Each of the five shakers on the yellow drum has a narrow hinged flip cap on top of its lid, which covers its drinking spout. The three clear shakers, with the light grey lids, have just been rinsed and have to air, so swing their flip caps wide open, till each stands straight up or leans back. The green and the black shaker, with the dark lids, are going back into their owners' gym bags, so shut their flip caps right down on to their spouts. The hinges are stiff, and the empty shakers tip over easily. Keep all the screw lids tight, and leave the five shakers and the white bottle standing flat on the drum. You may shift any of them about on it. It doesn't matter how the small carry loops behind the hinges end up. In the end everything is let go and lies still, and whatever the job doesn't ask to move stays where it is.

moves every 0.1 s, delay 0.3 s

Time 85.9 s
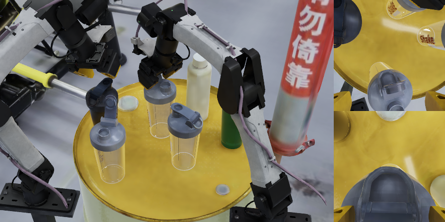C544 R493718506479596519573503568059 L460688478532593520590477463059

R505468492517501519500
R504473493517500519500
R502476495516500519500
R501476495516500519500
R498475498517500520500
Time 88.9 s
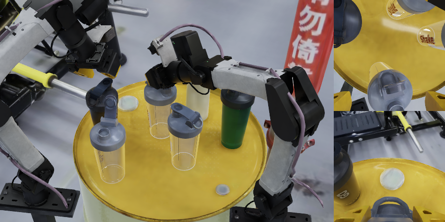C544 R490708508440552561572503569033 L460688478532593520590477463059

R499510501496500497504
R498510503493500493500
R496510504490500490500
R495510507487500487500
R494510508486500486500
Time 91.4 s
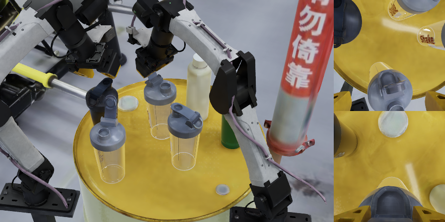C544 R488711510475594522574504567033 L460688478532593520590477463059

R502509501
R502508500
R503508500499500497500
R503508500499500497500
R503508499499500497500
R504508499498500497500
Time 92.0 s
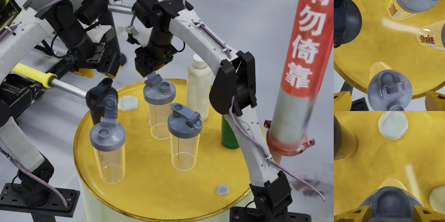C544 R488711510475594522574504567033 L460688478532593520590477463059

R504509498498500497500
R505508498498500497500
R505509498498500496500
R505509498497500496500
R505508498497500496500
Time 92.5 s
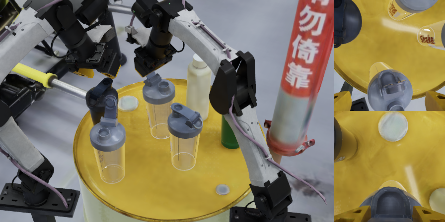C544 R487711511474594523574503567033 L460688478532593520590477463059

R502504499499500498500
R500499501500500500500
R501500500500500500528
R501500500499500500528
R500490499501500502515
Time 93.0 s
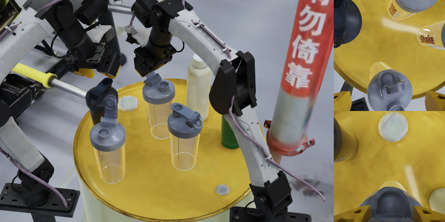C544 R487711511474594523574503567033 L460688478532593520590477463059

R499476498503500506500
R499456497507500510500
R499442496510500512500
R504425489513499515500
R510414482515499516500
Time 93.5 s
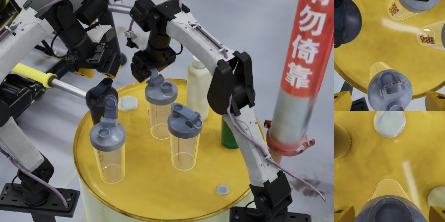C544 R488715511478595522574501567059 L460688478532593520590477463059

R510425482513499514500
R515440472508497510500
R518461463503495504500
R519473458500493501500
R520479455499492500500
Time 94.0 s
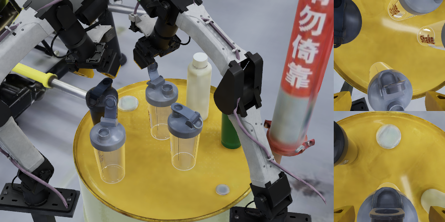C544 R490699509470590532574500567059 L460688478532593520590477463059

R521481454498492500500
R522484454498493500500
R522486454498492500500
R522488454497492500500
R522488456497493500500
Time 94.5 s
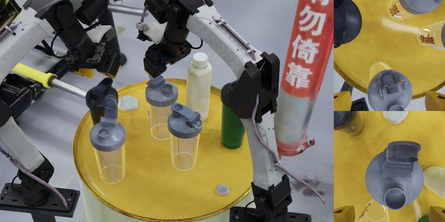C544 R497699496475594525569499573059 L460688478532593520590477463059

R515485468499495503500
R513484472500495503500
R513485474500496503500
R513486473500496503500
R512485475500496504500
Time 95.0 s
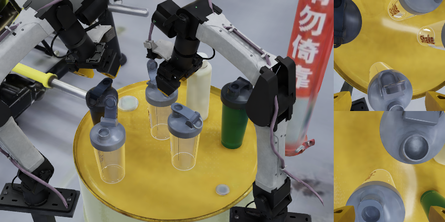C544 R506702483482597517563498578059 L460688478532593520590477463059

R509484479501497505500
R507484482501497505500
R506484483501498505500
R507485483501498505500
R507485482501498505500
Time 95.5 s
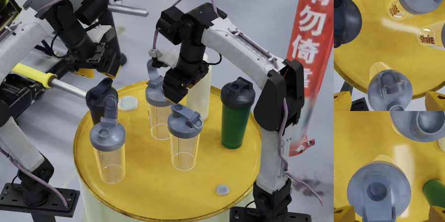C544 R510703477485598513560498580059 L460688478532593520590477463059

R507484482501498505500
R507484483501498505500
R505484486501498506500
R503484488501499506500
R502483489501499506500
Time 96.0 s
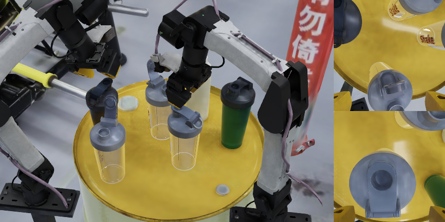C544 R512704473487598512558498581059 L460688478532593520590477463059

R502483490502499506500
R501483490502499507500
R501483490502500507500
R501486491501500506500
R500492494500500504500
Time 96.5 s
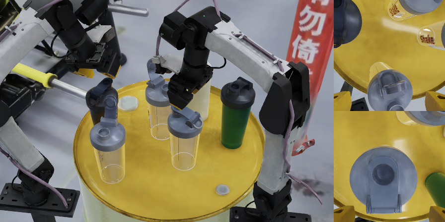C544 R513704472487598511557498582059 L460688478532593520590477463059

R498497497
R497499498
R498499499
hold
hold
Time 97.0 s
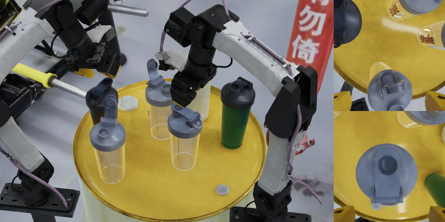C544 R513700471482597514557499582059 L460688478532593520590477463059

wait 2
R499508501498500498500
R498517501496500495500
R498525501493500493500
R498531501492501492500
R500531500492501492500
R500526500493501493500
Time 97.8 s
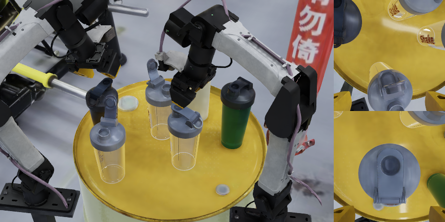C544 R513701470483598512557500582059 L460688478532593520590477463059

R499519501496501495500
R498518501497501496500
R498518501498500497500
R498518502
R499518502
